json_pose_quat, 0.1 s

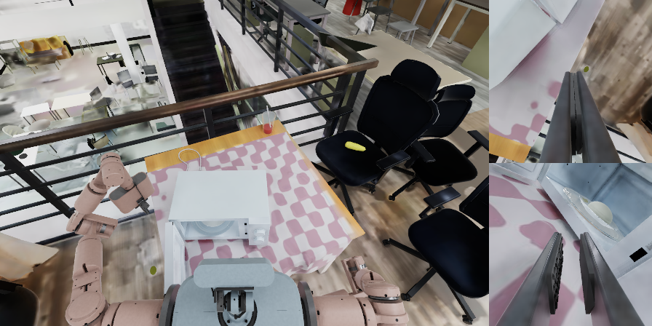R 276 1 72, 70 69 -17, 63 -50 59, 13. L 419 405 310, -2 -3 -100, -76 65 0, 0. Camera -99 -31 1224, 65 1 -76, -1 -100 -2
{"right": {"position": [0.276, 0.001, 0.072], "rotation": [0.045, -0.580, -0.497, -0.644], "gripper": 0.013}, "left": {"position": [0.419, 0.405, 0.310], "rotation": [0.014, 0.417, -0.909, 0.008], "gripper": 0.000}}

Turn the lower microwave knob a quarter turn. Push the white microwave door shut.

{"right": {"position": [0.281, 0.005, 0.075], "rotation": [-0.022, -0.562, -0.533, -0.632]}, "left": {"position": [0.420, 0.405, 0.310]}}
